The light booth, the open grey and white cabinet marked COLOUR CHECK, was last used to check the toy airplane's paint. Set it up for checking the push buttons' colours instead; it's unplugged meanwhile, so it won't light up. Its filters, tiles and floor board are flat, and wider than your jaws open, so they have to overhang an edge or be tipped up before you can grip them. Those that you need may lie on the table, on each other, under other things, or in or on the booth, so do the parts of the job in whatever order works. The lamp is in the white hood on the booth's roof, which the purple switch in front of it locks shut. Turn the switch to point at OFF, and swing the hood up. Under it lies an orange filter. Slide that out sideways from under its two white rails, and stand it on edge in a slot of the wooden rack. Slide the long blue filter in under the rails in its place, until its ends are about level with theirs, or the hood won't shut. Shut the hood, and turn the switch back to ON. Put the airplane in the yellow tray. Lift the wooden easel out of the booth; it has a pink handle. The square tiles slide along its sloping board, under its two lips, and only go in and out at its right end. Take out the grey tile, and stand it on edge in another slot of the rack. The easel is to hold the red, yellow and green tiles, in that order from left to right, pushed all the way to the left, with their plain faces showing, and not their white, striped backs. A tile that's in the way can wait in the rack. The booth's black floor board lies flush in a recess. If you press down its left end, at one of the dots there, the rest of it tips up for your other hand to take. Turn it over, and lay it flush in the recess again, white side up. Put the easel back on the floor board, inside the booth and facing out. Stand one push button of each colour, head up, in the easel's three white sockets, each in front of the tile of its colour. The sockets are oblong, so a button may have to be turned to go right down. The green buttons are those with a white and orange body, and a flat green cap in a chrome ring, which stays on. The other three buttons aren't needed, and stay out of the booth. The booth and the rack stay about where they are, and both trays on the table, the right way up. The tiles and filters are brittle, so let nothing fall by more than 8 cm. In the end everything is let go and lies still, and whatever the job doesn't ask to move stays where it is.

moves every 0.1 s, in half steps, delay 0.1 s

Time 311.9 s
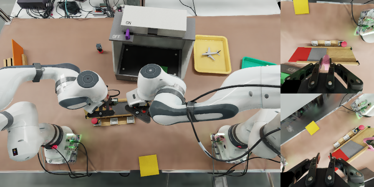C570 R504708296492597475418508557036e615595280 L452714309501600501400501490026e352594270

R553516537479556510500 L495524493
R553518537477556510500 L495524493
R553520537477554510500 L495524493
R553522539477552510500 L495524493
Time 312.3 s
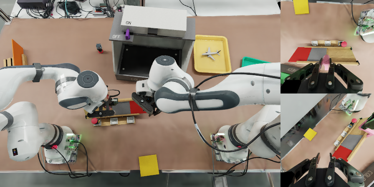C570 R508711300480591464435515575036e617595280 L452714309501600501400501490026e352594270

R551522541477550512500 L495524493
R551524541477550512500 L495524493
R548526542477548512500 L495524493
R548528542475548514500 L495524493
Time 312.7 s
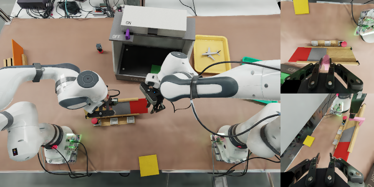C570 R511715304468584457451524584036e619594281 L452714309501600501400501490026e352594270

R548528542475546514500 L495524493
R546532544475546514500 L495524493
R544536546473546514500 L495524493
R540542544471544515500 L495524493
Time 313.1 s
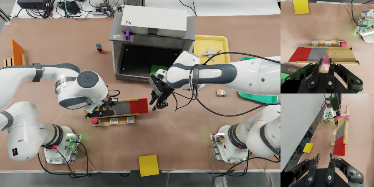C570 R514718310451574454469534589036e619594284 L452714309501600501400501490026e352594270

R538546544469542515500 L495524493
R534550543466538517500 L495524493
R532552545466538519500 L495524493
R530554545464536521500 L495524493
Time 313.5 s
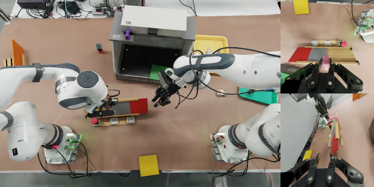C570 R516723316434560454482547586036e617596289 L452714309501600501400501490026e352594270

R528556545464536521500 L495524493
R513556529470530517500 L495524493
R501552516479524512500 L495524493
R492544503483518507500 L495524493
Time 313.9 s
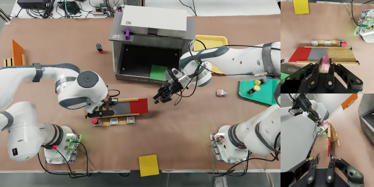C570 R517730321421543457490560580036e611600299 L452714309501600501400501490026e352594270

R490530499490510503500 L495524493
R490520497494506501500 L495524493
R491516493 L495524493
R491514491 L495524493
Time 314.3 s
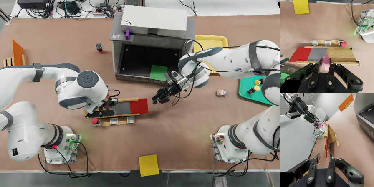C570 R515732321419541458491562578036e608602302 L452714309501600501400501490026e352594270

R491516487 L495524493
R491518487 L495524493
R493522487 L495524493
R497522490 L495524493
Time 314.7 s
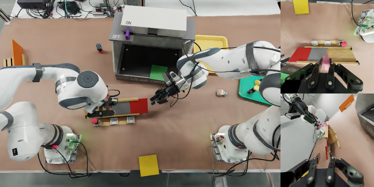C570 R512732320419539457490563577036e607603303 L452714309501600501400501490026e352594270

R501522494 L495524493
R506520499502504496500 L495524493
R508518499503504494500 L495524493
R510516499503504494500 L495524493
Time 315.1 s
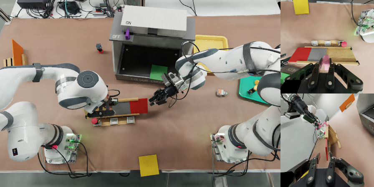C570 R511733319418539457489563577036e606604303 L452714309501600501400501490026e352594270

R510516499503504494500 L495524493
R510514497 L495524493
R510510495 L495524493
R510506495 L495524493
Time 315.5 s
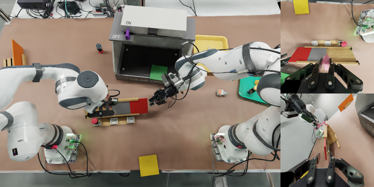C570 R511735319419541459492562578036e606604303 L452714309501600501400501490026e352594270

R508502497 L495524493
R506498499 L495524493
R504496500 L495524493
R502494502 L495524493
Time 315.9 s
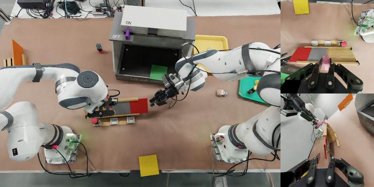C570 R512736319419542459493562578036e606604303 L452714309501600501400501490026e352594270

R502494502 L495524493
R502494502 L495524493
R502494502 L495524493
R502494502 L495524493
R500494500 L495524493
R500494498 L495524493
R500494498 L495524493
R500494498 L495524493
R500496498 L495524493
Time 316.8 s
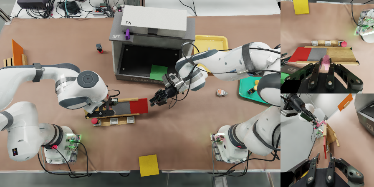C570 R512735319419541459492562578036e606604303 L452714309501600501400501490026e352594270

L495524493
L495524493
L495524493
L495524493
L495524493
L495524493
R485508493 L495524493
R469516485500500502500 L495524493
R460522480 L495524493
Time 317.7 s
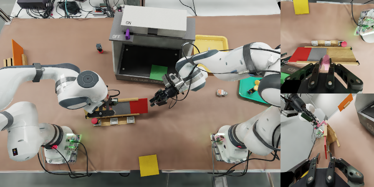C570 R510735318418540459492562578036e606604303 L452714309501600501400501490026e352594270

R455530482 L495524493
R461536486 L495524493
R461538492 L495524493
R462540497 L495524493
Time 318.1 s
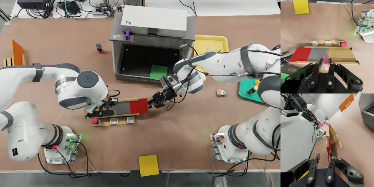C570 R507735314418540459492562578036e604604303 L452714309501600501400501490026e352594270

R462538499 L495524493
R468536501 L495524493
R468534499 L495524493
R468534499 L495524493
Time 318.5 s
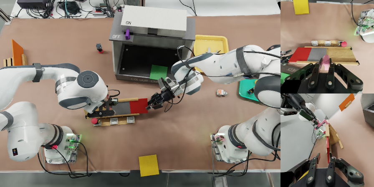C570 R505737314418540459492562578036e603605303 L452714309501600501400501490026e352594270

R466534497 L495524493
R466534497 L495524493
R472532500 L495524493
R476530502 L495524493
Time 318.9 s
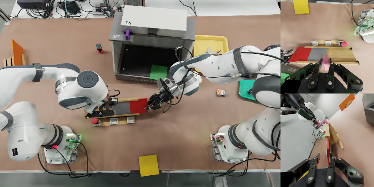C570 R503737313418540459492562578036e602606304 L452714309501600501400501490026e352594270

R480530504 L495524493
R481528506 L495524493
R481528506 L495524493
R484526505 L495524493
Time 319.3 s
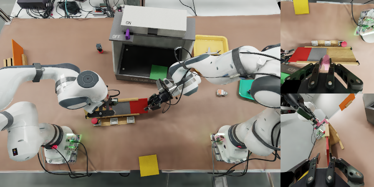C570 R502739313418540459492562578036e600607305 L452714309501600501400501490026e352594270

R488520503 L495524493
R494512503 L495524493
R500502504 L495524493
R504496504 L495524493
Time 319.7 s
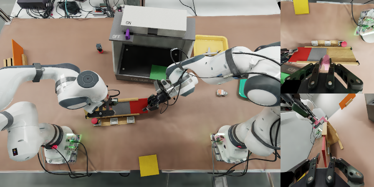C570 R500742313418541459492562578036e598609306 L452714309501600501400501490026e352594270

R504492502 L495524493
R504490500 L495524493
R502490498 L495524493
R502490496 L495524493
